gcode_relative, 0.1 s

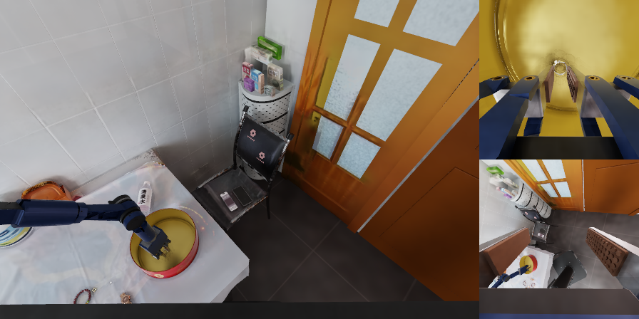R 247 -510 760, 55 0 -84, -54 -76 -36, 75. L 373 325 40, 7 -2 -100, 88 -47 7, 19. Base. Camera 26 1 1013, 66 1 -75, 0 -100 -1

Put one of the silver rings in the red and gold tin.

T2 G91 G1 X-0.8 Y-4.1 Z-2.3 A-0.1 B-0.1 C-0.3 S14.6
